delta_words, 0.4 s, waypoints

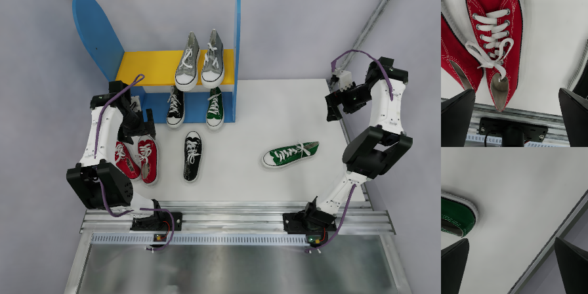R 459 672 506, -23 89 39, 87 1 50, 85. L -330 680 404, -6 96 26, 98 0 22, 84. Camera 859, -2 88 47, 100 3 0

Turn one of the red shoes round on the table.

R right 0 tipaway 0 open 1 L left 27 down 62 near 38 tipnear 14 ccw 3 tipright 3 close 7
